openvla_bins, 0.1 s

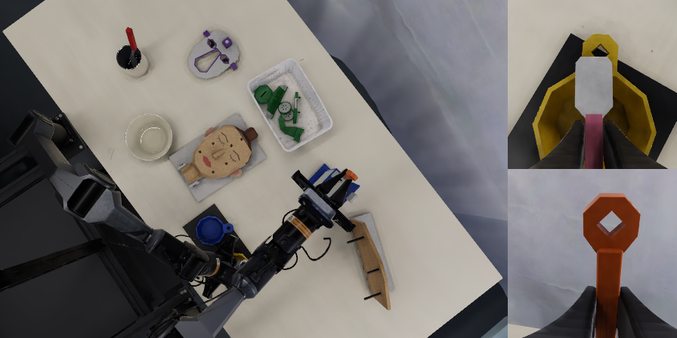R 191 18 878, 69 -71 17, 72 69 -4, 12. L -55 261 1113, 40 23 89, -41 91 -5, 9. Camera 1175, 0 -4 -100

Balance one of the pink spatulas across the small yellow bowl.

128 128 128 128 128 128 0 128 128 129 128 128 127 0
